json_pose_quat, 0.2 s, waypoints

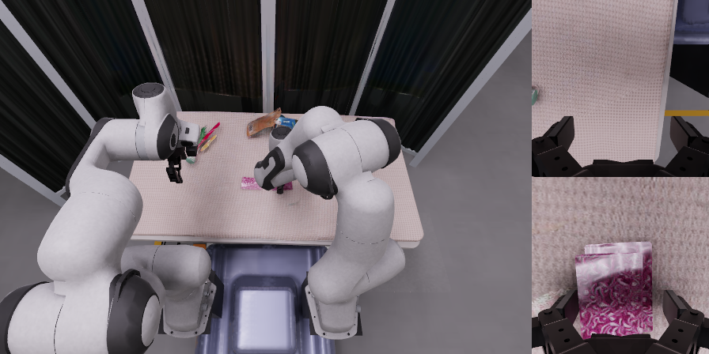R 418 -73 12, -4 -1 -100, -100 3 4, 75. L 319 256 288, -5 2 -100, -100 -3 5, 85. Camera -168 -29 1101, 49 1 -87, 1 -100 -1
{"right": {"position": [0.418, -0.073, 0.012], "rotation": [0.018, 0.698, -0.716, -0.007], "gripper": 0.075}, "left": {"position": [0.319, 0.256, 0.288], "rotation": [0.008, 0.716, -0.698, -0.025], "gripper": 0.085}}

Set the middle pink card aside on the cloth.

{"right": {"position": [0.427, -0.076, 0.017], "rotation": [0.000, 0.705, -0.709, -0.002]}}
